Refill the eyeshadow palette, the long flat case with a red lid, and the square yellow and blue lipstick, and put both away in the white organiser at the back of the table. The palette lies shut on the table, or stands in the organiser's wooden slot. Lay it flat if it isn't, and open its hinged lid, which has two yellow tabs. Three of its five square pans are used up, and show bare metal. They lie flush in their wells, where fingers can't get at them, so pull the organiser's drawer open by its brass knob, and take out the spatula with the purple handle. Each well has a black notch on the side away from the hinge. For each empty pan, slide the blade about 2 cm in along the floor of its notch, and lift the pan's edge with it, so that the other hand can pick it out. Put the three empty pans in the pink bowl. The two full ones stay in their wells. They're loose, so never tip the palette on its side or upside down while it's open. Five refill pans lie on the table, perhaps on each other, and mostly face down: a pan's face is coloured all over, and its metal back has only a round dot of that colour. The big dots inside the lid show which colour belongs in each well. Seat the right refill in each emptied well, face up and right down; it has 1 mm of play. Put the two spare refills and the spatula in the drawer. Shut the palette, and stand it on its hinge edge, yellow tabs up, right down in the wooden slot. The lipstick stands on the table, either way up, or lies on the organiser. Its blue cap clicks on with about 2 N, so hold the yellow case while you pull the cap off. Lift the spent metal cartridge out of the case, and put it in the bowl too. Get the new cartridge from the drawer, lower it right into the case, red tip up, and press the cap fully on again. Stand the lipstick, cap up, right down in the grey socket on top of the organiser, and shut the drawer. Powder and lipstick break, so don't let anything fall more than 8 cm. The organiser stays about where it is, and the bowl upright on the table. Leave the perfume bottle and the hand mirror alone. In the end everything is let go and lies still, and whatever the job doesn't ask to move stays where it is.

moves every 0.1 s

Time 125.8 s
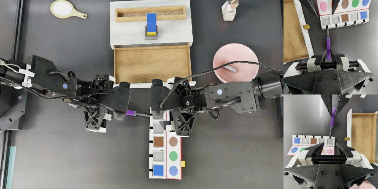C577 R509692279447585500500500600046 L478699282540591494483501401013

L502499506
L501500507
L503500504
L503502501500497500490
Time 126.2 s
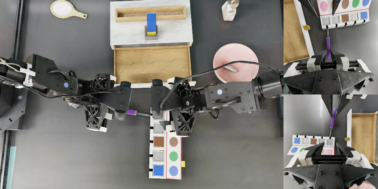C577 R509692279447585500500500600046 L479699282540591494484501401013

L503502500500496500490
L503502499
L505501497500497500490
L507501496500495500490
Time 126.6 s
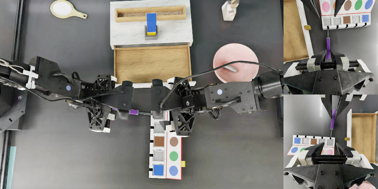C577 R509692279447585500500500600046 L480700282541591496489500401013

L508500495500494500490
L507500495501494500490
L508500496501495500490
L507500496501495500490
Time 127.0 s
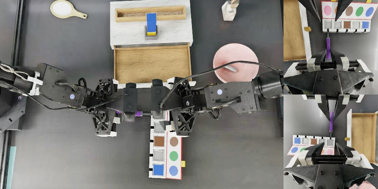C577 R509692279447585500500500600046 L483700280541591499498500400013

L506500498501497500490
L504500500
L501498502
L501494503
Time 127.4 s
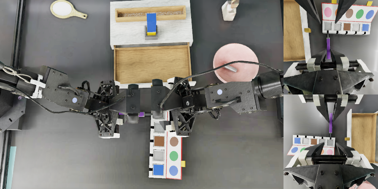C577 R509692279447585500500500600046 L484700279541591500500501400013

L500492502
L501490503
L502487503
L502486503
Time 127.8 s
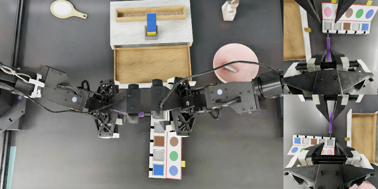C577 R509692279447585500500500600046 L484699279539592500499501400013

L502488503
L502492503
L502493503
L503493503
L502494503
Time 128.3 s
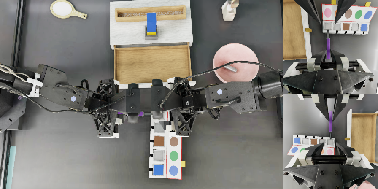C577 R509692279447585500500500600046 L484698279540592500499501400013

L503493503
L502495503
L501497502
L500499502
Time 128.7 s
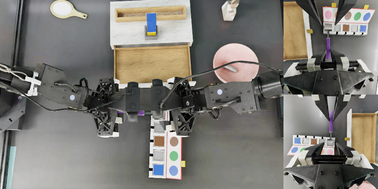C577 R509692279447585500500500600046 L484696280541591500499501400013

hold
hold
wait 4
R499504499500501500500
R498508499499502500500
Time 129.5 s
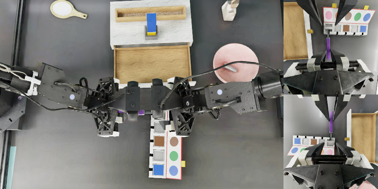C577 R509692279447585500501501600046 L484696280541591501500501400013

R498512499
R499514498500501499500
R499514499
R499514499500502499500
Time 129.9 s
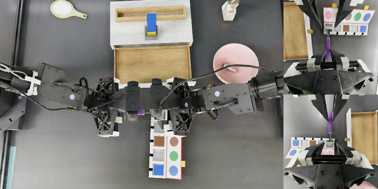C577 R508694280446584501504501600046 L484696280541591501500501400013

R499514498
R500512497
R501509496
R501507497
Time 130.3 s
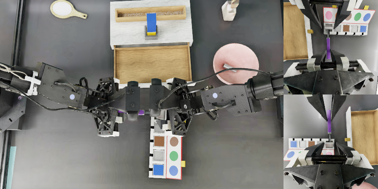C577 R507696280446584502505501600046 L484696280541591501500501400013

R501506497
R501506497
R501505497
R501505497
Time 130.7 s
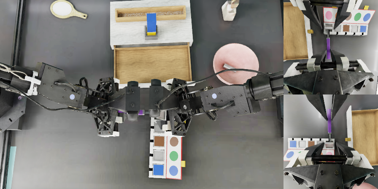C577 R507697280447584502505501600046 L484696280541591501500501400013

R501503497
R501502498
hold
hold
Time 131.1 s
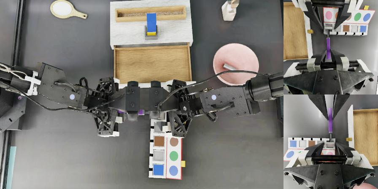C577 R507697279447585502504501600046 L484696280541591501500501400013

R500500501500500500476
R500500501500501500476
R500500501500500500486
R499499501500500500492
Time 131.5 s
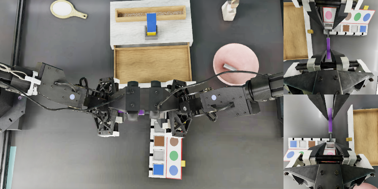C577 R507697279447585502505501600031 L484696280541591501500501400013

R500500501500500500492
R500500500500500500492
hold
R500484501
R501470501
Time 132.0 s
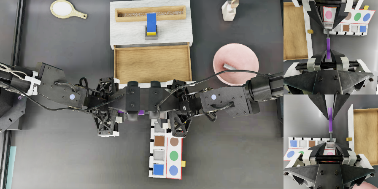C577 R508696279448585502504501600031 L484696280541591501500501400013

R500467502
R507471506501502500490 L488498498
R516475513501503498490 L475497498500501500490
R525479520501504497490 L475497494500505500490
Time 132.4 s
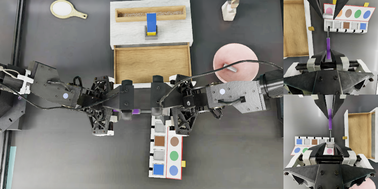C577 R510687281449586503505500600031 L480695281541591500499501400013

R534488525500505495490 L479498489500508500490
R539493526500506493490 L481500486500510501490
R530497518500505495490 L487501489499507500490
R529497518500505495490 L492504490499506501490
